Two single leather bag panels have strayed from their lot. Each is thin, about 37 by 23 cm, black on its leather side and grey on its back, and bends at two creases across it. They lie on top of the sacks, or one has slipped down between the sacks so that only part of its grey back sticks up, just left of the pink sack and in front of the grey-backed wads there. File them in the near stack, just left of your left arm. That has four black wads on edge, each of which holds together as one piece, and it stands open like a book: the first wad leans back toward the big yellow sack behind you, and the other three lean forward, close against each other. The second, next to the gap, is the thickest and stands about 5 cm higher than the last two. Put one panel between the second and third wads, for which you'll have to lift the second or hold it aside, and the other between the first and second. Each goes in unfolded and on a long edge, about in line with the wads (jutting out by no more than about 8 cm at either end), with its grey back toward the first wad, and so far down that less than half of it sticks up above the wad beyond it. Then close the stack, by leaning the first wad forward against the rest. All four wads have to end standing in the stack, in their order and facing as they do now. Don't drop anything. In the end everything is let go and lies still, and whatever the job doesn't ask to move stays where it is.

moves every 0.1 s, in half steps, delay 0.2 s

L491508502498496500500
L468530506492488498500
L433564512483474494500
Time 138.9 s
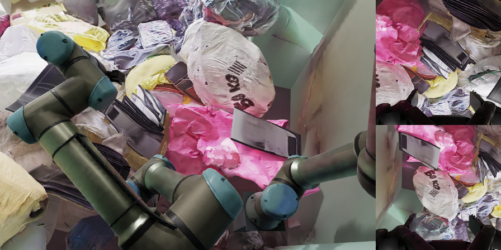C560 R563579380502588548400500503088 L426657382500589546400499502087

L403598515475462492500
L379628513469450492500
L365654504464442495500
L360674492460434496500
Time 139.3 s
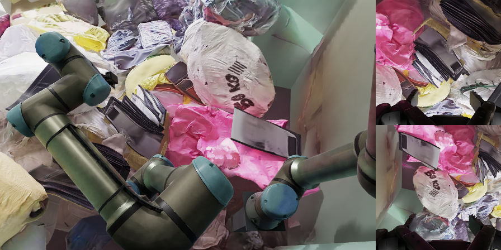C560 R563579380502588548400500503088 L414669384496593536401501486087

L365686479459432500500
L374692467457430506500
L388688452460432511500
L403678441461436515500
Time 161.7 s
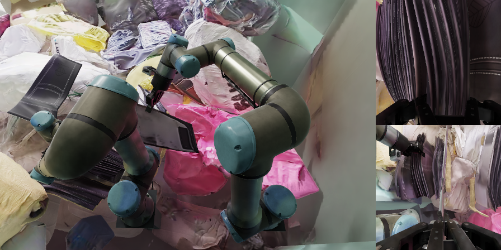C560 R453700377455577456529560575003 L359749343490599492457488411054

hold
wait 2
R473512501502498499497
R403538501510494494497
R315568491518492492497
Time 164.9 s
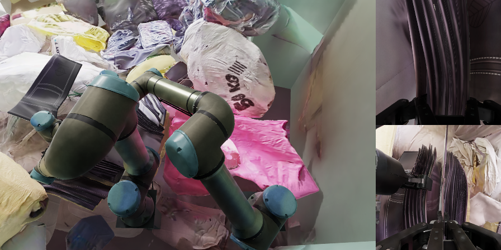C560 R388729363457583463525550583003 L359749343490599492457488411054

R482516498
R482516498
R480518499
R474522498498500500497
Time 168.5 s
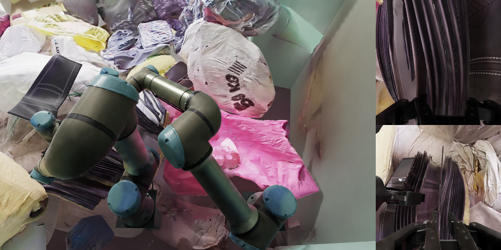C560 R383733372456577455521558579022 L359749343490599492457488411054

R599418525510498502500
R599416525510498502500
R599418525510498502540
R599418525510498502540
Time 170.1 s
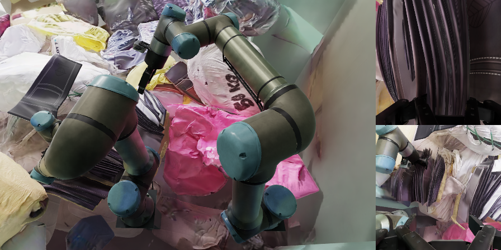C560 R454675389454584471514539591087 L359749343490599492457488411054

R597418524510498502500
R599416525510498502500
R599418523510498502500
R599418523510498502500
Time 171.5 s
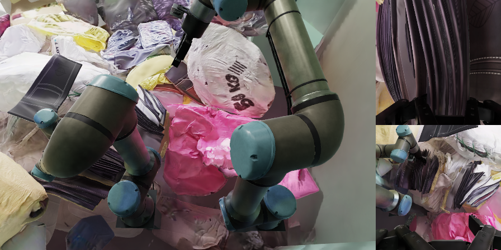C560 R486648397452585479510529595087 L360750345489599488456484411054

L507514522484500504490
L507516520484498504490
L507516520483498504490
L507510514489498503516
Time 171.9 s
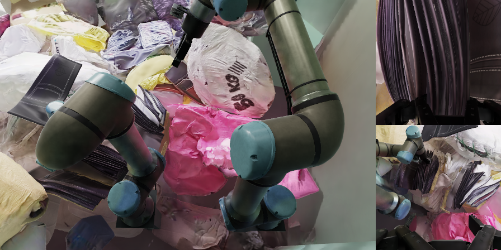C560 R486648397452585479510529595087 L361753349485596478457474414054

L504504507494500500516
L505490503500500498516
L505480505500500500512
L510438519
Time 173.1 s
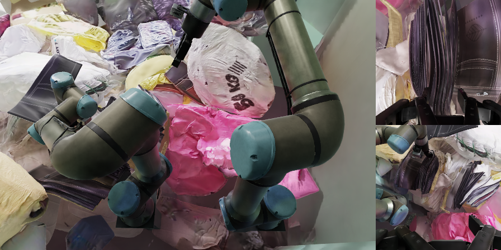C560 R486648397452585479510529595087 L369726361479594474463468412045

L485446570509482521500
L491466543507488512500
L496486517503494505500
hold
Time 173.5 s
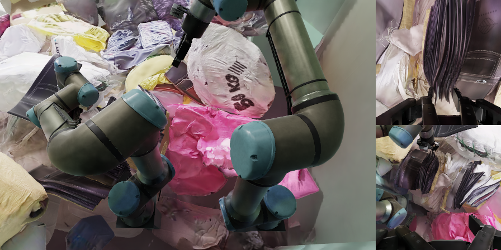C560 R486648397452585479510529595087 L367716374470593478476470408036

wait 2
L498502501501498502500
L496504509509492506500
L493506521518484511500
L492508533529476515500
L490506541538468520500
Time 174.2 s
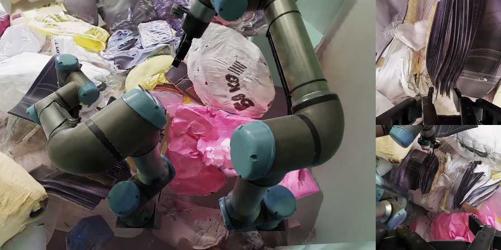C560 R486648397452585479510529595087 L366716376468592480481473406036

L491504545546464522500
L492500549552460521500
L494494548555460518500
L497488547558460516500
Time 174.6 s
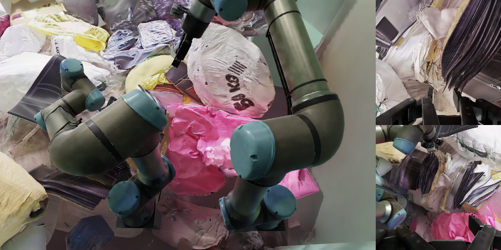C560 R486648397452585479510529595087 L364717383459591495502496400036

L500482541558464514500
L503478536557466512500
L507476529551472509500
L509476523542478506500
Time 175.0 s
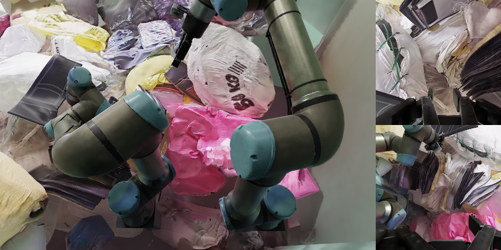C560 R486648397452585479510529595087 L363715391448584516524532409036

L508480516532484504500
L505488512520490501500
L503494505510494500500
hold
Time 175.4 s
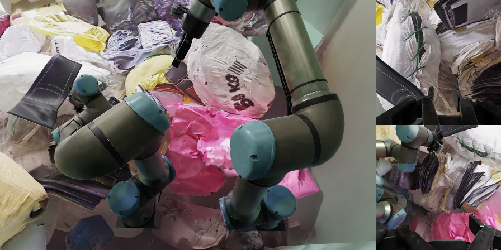C560 R486648397452585479510529595087 L364711395442576529534555423036

hold
hold
hold
L497500503502498500500
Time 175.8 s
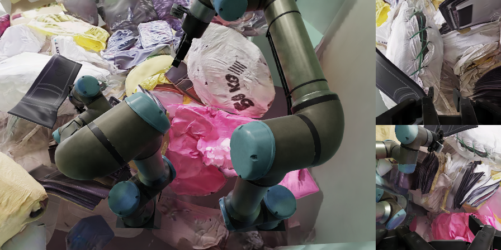C560 R486648397452585479510529595087 L364710396441575530535557426036

L486494515509490506500
L474486531519478513500
L465478549530468520500
L465474557542460523500
L470474563552456523500
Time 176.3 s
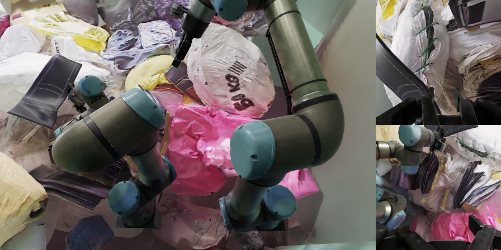C560 R486648397452585479510529595087 L362709399435570530538564433036

L483476560560454523500
L497482553567456521500
L510488542569460519500
L519496530568464517500
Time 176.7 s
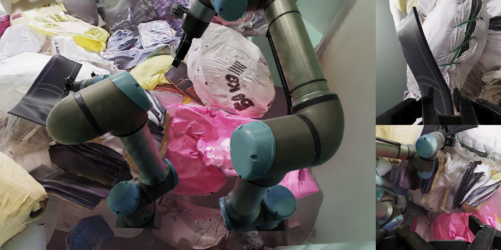C560 R486648397452585479510529595087 L357704410418549530540586469036

L526502519559470513500
L527508509548478508500
L518506502532488506500
L508504502514494503500
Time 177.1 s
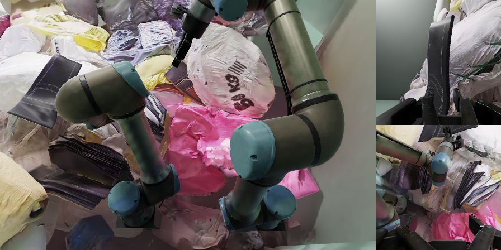C560 R486648397452585479510529595087 L361704415408529526533593515036

hold
hold
hold
hold
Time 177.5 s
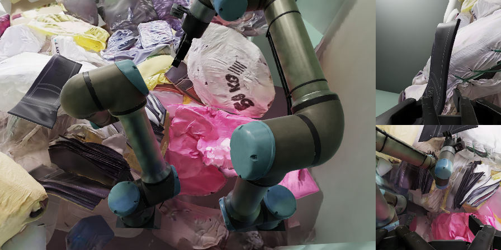C560 R486648397452585479510529595087 L362705415406525525531592524036

L498498501
L496498501
L494500500
L492500500
L492500500502500500500
L494500500
L494502500
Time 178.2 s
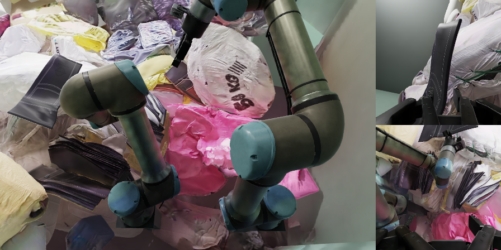C560 R486648397452585479510529595087 L361704415406525525531592525036

L494502500
L494502500
L494502500
L494502500
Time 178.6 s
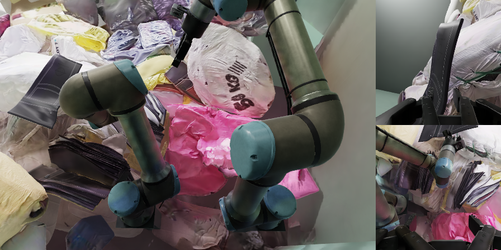C560 R486648397452585479510529595087 L361704415406524525531592526036

L492502500
L494502500
L492502500
L494502500
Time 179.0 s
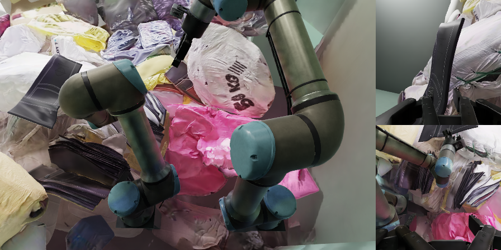C560 R486648397452585479510529595087 L360704415406524525531591526036

L492502500500500500500
L493502502
L494502500
L494502500
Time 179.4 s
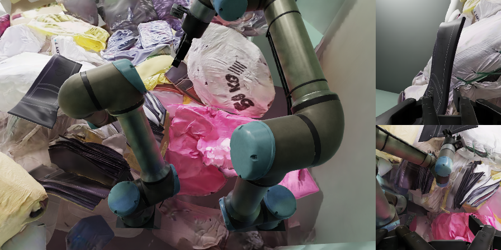C560 R486648397452585479510529595087 L359704416406524525531591526036

L494502500
L494502500
L494502500
L492504500
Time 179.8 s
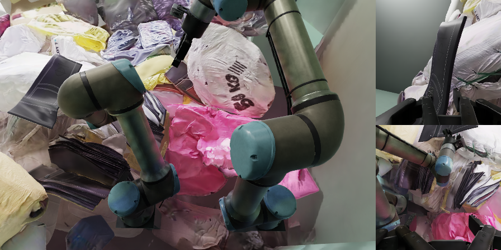C560 R486648397452585479510529595087 L358704416406524525531591527036

L491504502
L493504502
L494502500
L494502500
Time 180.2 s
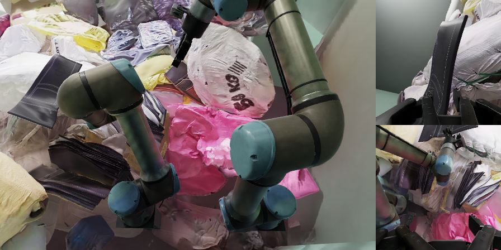C560 R486648397452585479510529595087 L357705416406524525531591527036

L494502500
L494502500
L494502500
L494502500
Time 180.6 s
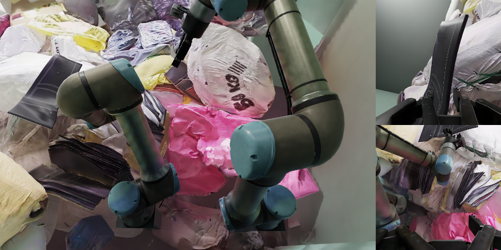C560 R486648397452585479510529595087 L356705416406524525531591527037

L494504500
L492504500
L491504502
L493502502
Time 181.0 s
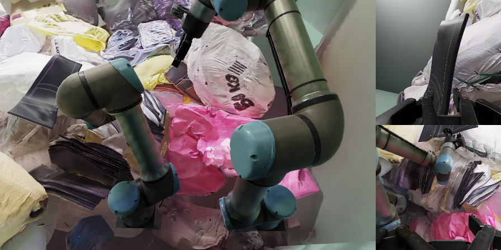C560 R486648397452585479510529595087 L355705417406524525531591527037

L494504500
L494502500
L492502500
L494502500
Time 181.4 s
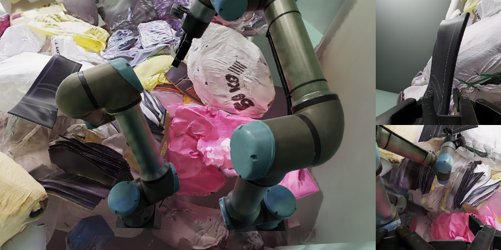C560 R486648397452585479510529595087 L354705417406524525531591527037

L494504500
L494504500
L494502500
L494502500
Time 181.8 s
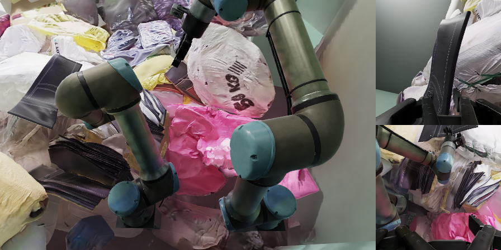C560 R486648397452585479510529595087 L353706417406524525531591527037

L493502502
L491504502
L492504500
L494504500
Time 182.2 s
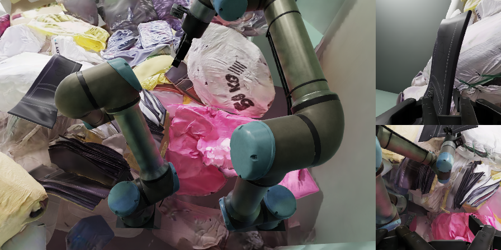C560 R486648397452585479510529595087 L352706417406524525531591527037

L494502500
L494504500
L492504500
L494504500
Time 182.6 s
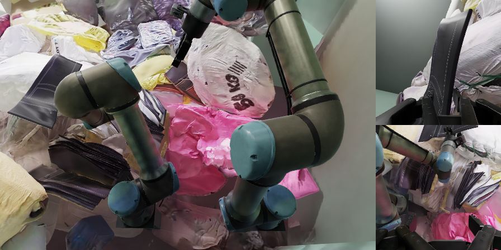C560 R486648397452585479510529595087 L352706418406524525531591527037

L494502500498500500489
L494502500500500500489
L492502500500500502490
L492500500
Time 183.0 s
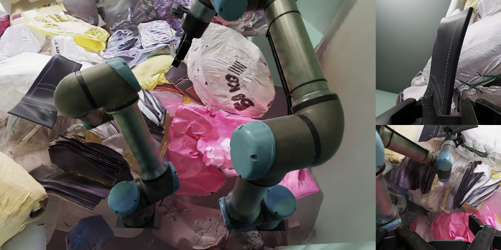C560 R486648397452585479510529595087 L351706418406524525531591527031

L494502500
L494502500
L493504502
L491504502498498501500
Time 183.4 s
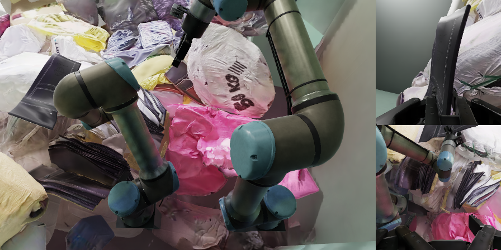C560 R486648397452585479510529595087 L350706418406523525530591527026

L492502500499498504500
L494502499
L496500499499500504488
L496498499499498506488
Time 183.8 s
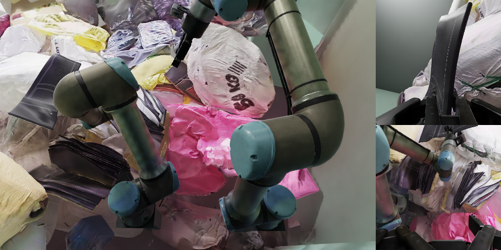C560 R486648397452585479510529595087 L349707418406522525529592528026

L494496499500498508488
L496498499500498506500
L498498500500498506490
L500498498500496508490
